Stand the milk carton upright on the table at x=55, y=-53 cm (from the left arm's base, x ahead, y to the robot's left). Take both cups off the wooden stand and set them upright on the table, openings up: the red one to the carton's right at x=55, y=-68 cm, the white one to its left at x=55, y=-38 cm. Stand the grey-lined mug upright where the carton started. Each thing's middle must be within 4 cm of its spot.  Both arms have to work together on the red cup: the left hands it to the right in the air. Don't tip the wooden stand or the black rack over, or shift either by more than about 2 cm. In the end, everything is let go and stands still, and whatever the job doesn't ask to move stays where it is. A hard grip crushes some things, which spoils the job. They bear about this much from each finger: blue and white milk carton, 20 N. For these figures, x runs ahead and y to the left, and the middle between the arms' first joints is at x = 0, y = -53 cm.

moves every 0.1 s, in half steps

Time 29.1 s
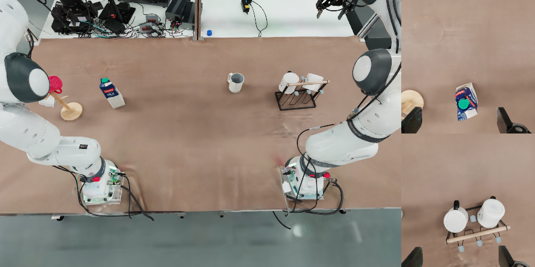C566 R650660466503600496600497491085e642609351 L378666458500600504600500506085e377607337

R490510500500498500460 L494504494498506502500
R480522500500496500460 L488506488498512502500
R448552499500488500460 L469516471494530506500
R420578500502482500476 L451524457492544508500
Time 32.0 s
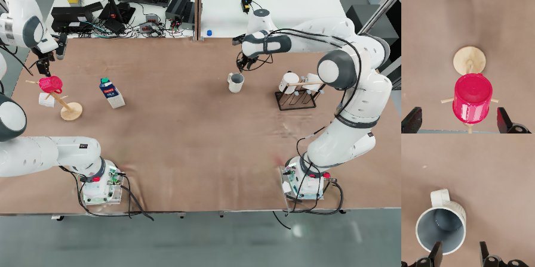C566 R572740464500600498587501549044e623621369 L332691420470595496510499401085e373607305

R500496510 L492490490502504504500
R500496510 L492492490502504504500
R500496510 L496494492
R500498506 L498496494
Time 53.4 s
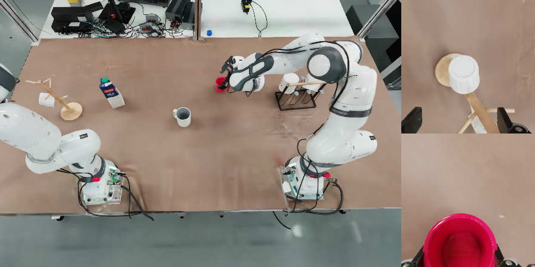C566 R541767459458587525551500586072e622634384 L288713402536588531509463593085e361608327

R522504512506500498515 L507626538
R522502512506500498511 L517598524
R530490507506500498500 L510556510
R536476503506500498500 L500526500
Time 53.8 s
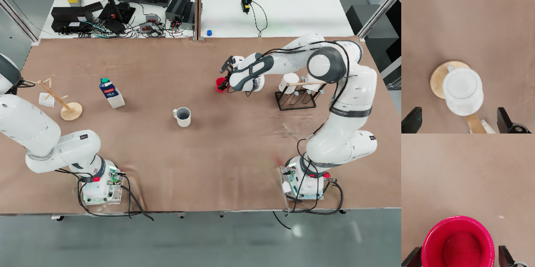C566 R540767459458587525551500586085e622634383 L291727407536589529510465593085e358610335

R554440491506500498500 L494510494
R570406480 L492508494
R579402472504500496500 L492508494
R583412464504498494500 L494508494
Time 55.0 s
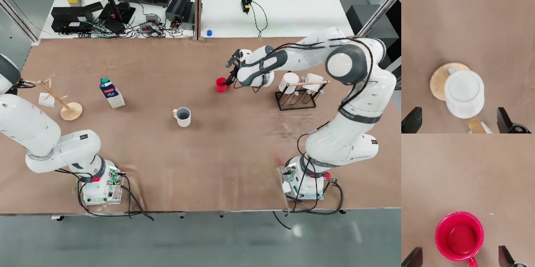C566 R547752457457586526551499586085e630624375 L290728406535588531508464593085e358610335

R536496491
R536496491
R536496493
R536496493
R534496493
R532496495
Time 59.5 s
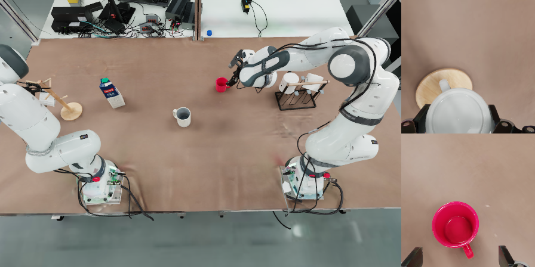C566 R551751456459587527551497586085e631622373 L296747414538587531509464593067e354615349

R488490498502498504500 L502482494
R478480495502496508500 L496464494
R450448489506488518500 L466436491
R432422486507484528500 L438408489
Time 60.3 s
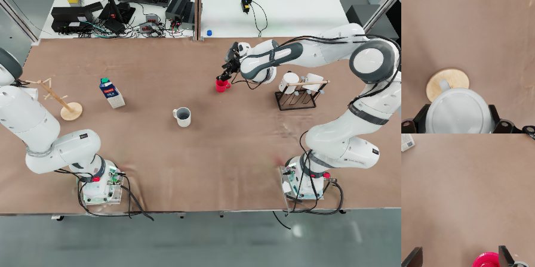C566 R530729449437574522536503593085e644622375 L284727407541585532509461592067e353613343

R372366483511474552500 L481342376486500482490
R370360487511474554500 L501334368486500480490
R370356489511474556500 L541342387487502476490
R370354489511474558500 L574354406485502472490
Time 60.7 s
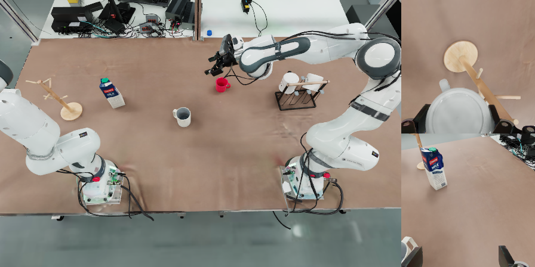C566 R511709443419557514520504598085e652631383 L286705390552580529506463593067e355610332

R372352487511474558500 L621384449481502468490
R372352487511474558500 L654410482479502466490
R366358487509474556500 L676442512477504467490
R362366485509474554500 L691466530479506470490
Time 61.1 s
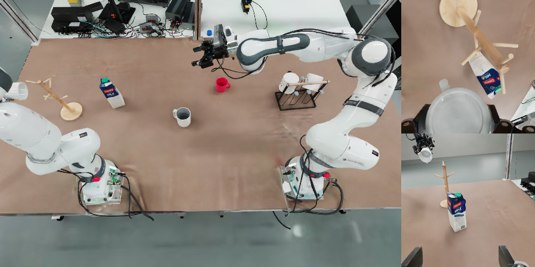C566 R492688439407536504505502600085e653644393 L307691389567570523501467595067e361607323

R366402491505480544500 L695478540479506472490
R372434499503486534500 L697480547483502470490
R396470506501492522500 L697476551485500470490
R416490510500496514500 L695476550485498470490
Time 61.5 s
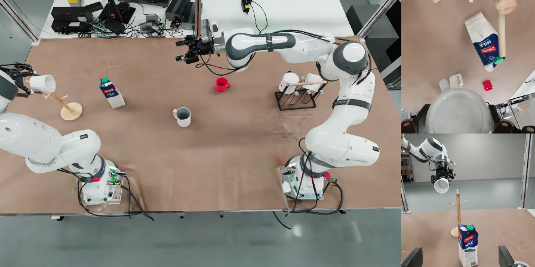C566 R476678436402522497497500600085e644656400 L333690397578560516501474596067e366606319

R450502513500500508500 L693476550485498470490
R476502515 L689476552485498472490
R494502514 L687480556485498472490
R502500514 L685482556485498472490
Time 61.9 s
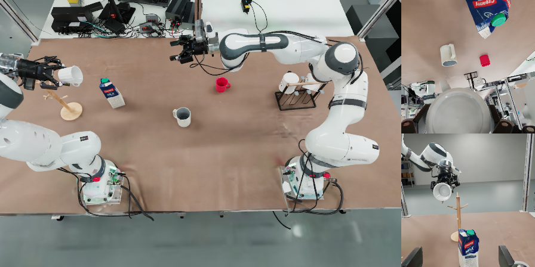C566 R469678437402520496497501600085e638659401 L366687407589544511498480598067e369606316

R502502510 L685482558485500472490
R502502508 L683482558485500474490
R502502506 L681482558485500474490
R502502506 L681484560485500474490
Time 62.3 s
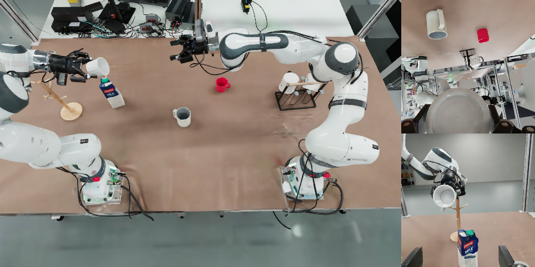C566 R469678437402520497497501600085e638659401 L396685417596528508497485599067e371606318

R502502506 L679486562485500472490
R502502506 L677490564483502472490
R502502506 L676496568483504472490
R502504506 L678498574481504472490
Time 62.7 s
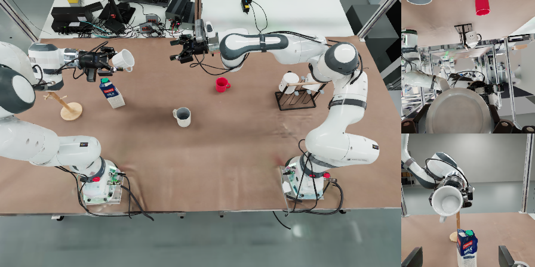C566 R469678437402519497496499600085e638659401 L424682424599512506495490599067e373606324

R502502506 L670500574483504472490
R502500504 L660498576485506474490
R500496502 L621498567488506482490
R500494500 L587498558490506486490
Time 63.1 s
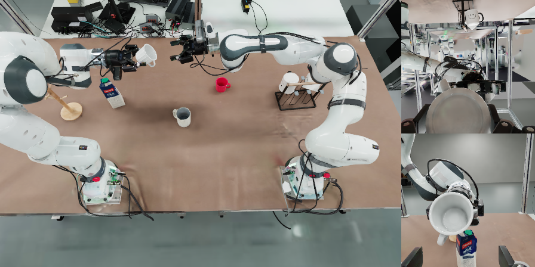C566 R470679438402519497497500600085e638661402 L447682431600499504496497600067e376607335

R500494500 L547498545494504492490
R500494500 L521496532
R500494500 L507492524
R500494498 L506490518
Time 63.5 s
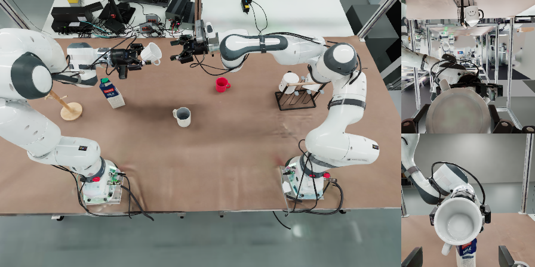C566 R470679438402519497497499600085e638661402 L451683434600497504496499600067e378608340

R500494498 L506488516
R500496498 L506490516
R500496498 L506490516
L506490516
L506490516
L506490516
L506492514
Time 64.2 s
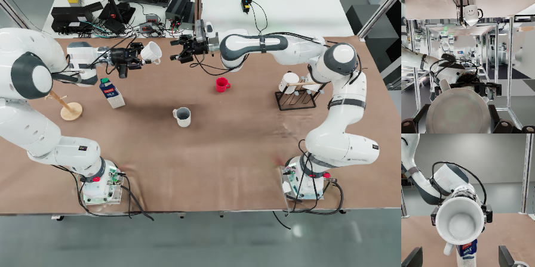C566 R469679438402519497497500600085e638661402 L451682435600497503496498600067e378608340

L504496510
L502498506
L498498504
L496498502
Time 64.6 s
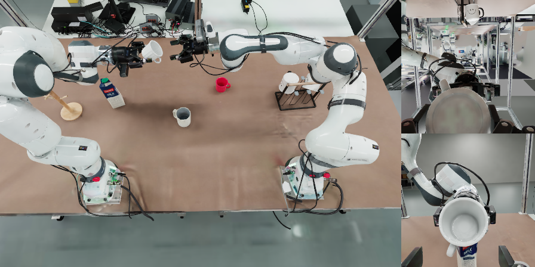C566 R469678438402518497497500600085e638661402 L452681436600496503497499600067e378609342

L496498500
L498498498
L498498496
L498498496
L498498496
L498498496
L498498496
L498498496
L498498496
L500500496
R490486504500498498500 L500500496
R480474508 L500500496
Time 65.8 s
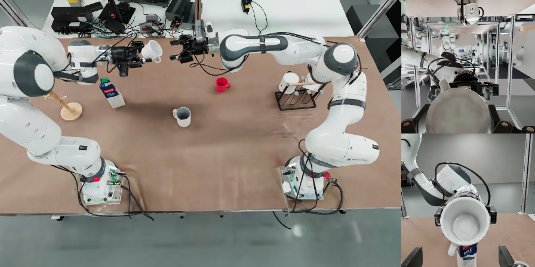C566 R469678438402518497497500600085e637661402 L452681437600496503497500600067e378609342

R450478507 L500500496
R422486506
R410498504502496496500
R410506506502498494500
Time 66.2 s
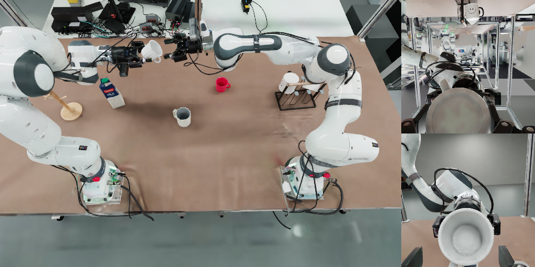C566 R461676437402517496496501600085e630661401 L452681437600496503497500600067e378609342

R424508508502498494500
R436506513
R460502515
R476498513
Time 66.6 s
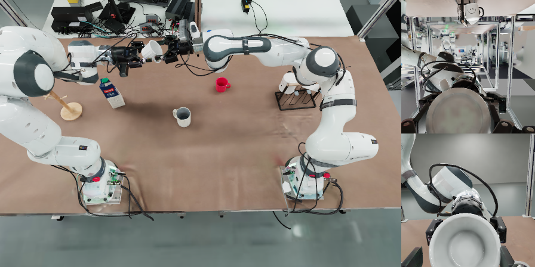C566 R452678437402518496496501600085e621662399 L452681437600496503497500600067e378609342

R488496512502498498460
R494496510502498498460
R496496508502498498460
R494498504502496496460
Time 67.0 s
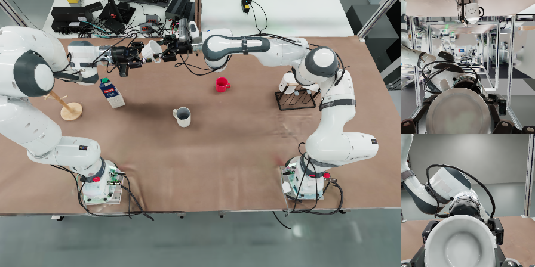C566 R452678438402518497497501600073e620663399 L452681436600496503497500600067e378609342

R494498504502496496460
R494498504502496496460
R494498504
R494498504
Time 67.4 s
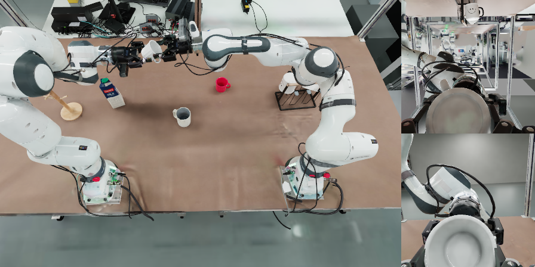C566 R452678438402518497497501600073e620663399 L451681437600496503497500600067e378609342

R494498504
R496498502 L502500496
L504500494
L504500494
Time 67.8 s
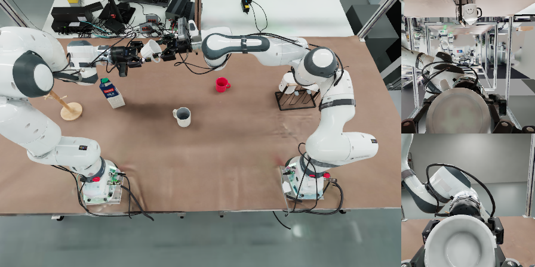C566 R451677438402519495495501600073e619663399 L451681437600496504496500600067e378609342

L506500494
L506500494
L506500494
L506500494
L506500492
L506500492
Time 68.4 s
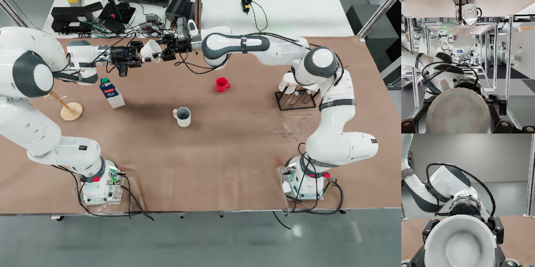C566 R451677438402520495495500600073e619662399 L451681437600496504496500600066e378609342

L506500492
L506502494
L506502494
L506502494
L506502494
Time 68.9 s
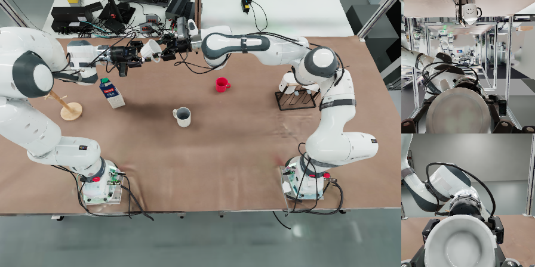C566 R451677438402520495495500600073e619661398 L451681437600496504496499600066e378609341

L504502494500502500519
L504502494500502500519
L502502494500502500519
L500504496500502502514
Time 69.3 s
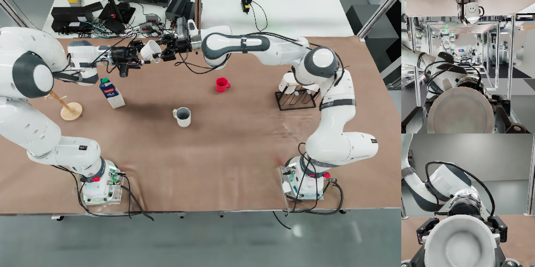C566 R451678438402521495495500600073e619661398 L452681436600496502497500600084e378609341

R516494502 L476506501
R532490505 L456506505
R556496507500504500490 L414508504502500504500
R576502508498506496490 L378510505502500506500
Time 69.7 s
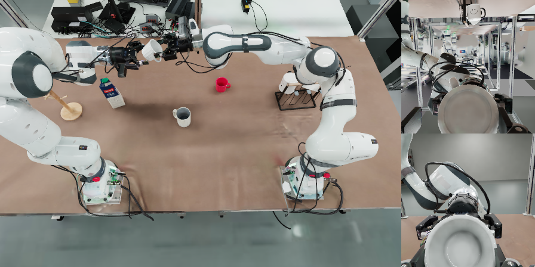C566 R454678439402521495495500600073e621660398 L448681435600497501499499600085e377608341

R576540518494514484490 L358518501513510522500
R567576524491522472490 L356524499523520537500
R547622531487534456490 L374526499535530551500
R531652537485542446490 L392526504541536561500
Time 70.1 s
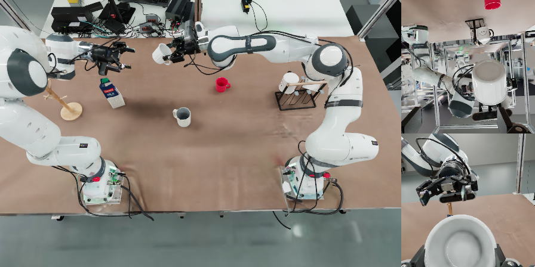C566 R462691444406535502504505600073e623653396 L429685431598516491511490599085e374608339

R521660544487546440490 L402530506545540565500
R515648548489548442490 L404534508546542567500
R507588540493538460490 L428526514535528547500
R501586534493534462490 L428528514535530547500
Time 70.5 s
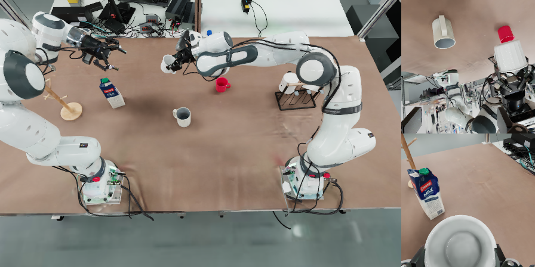C566 R465713451423561518527505596073e607642383 L417688428586546478535478591085e374607336

R502570520491522474490 L450526515525520533500
R507620530487526464490 L440532513531526543500
R509658538483532456490 L426536510535532553500
R509690544483538446490 L412536506543540563500
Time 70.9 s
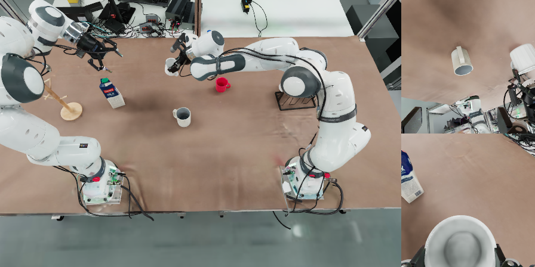C566 R469725457440577524542505591073e595643374 L409693427569568475553476582085e375607332

R495702538487530454490 L406530506547542565500
R481712528493522464490 L406526504547544565500
R478702519496512480490 L406528500547544565500
R486684520498506488490 L406534494547544565500
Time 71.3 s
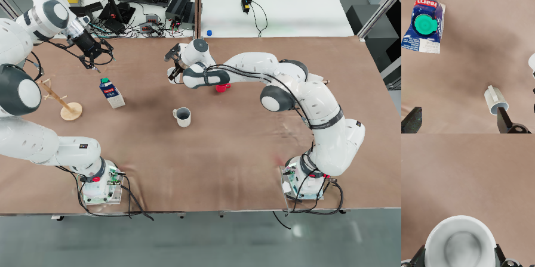C566 R468748459458587526554500584073e583656371 L395697427535592481576483562085e376606324

R492648516500502494490 L410542490545544563500
R496614512 L412548486541544561500
R494588506 L432564486531534545500
R496578502 L452578491521524530500
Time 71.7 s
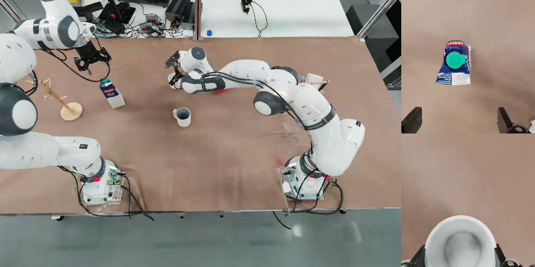C566 R468760461460588526554500584073e580666373 L385704425505600496589497545085e378606312

R496566500 L468578495512514516500
R498558498 L476572501506510508500
R498552498502498500514 L482546508502506504500
R500550496500498500513 L484524514502506504500
